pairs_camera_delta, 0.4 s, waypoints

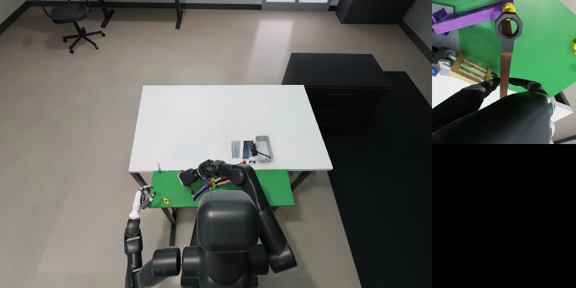R -163 218 1242, -19 26 95, -87 41 -28, 11, tips 3 95 165, 2 129 183, -10 96 122, -27 101 119, -48 106 117. L -326 241 1137, 84 -45 30, -50 -86 8, 20, tips -4 104 163, -3 145 171, 7 110 114, 24 113 115, 42 111 114. Camera 1249, 1 -56 -83

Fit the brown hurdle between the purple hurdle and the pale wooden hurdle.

R: position x=+2 y=+4 z=+4 rotation rx=+0.5 ry=+0.1 rz=+1.2 grip=-11 thumb thumb_x=+0 thumb_y=+0 thumb_z=+0 index index_x=+0 index_y=+0 index_z=+0 | L: position x=+0 y=+0 z=+0 grip=+6 thumb thumb_x=+0 thumb_y=+1 thumb_z=+0 index index_x=+0 index_y=-1 index_z=+0
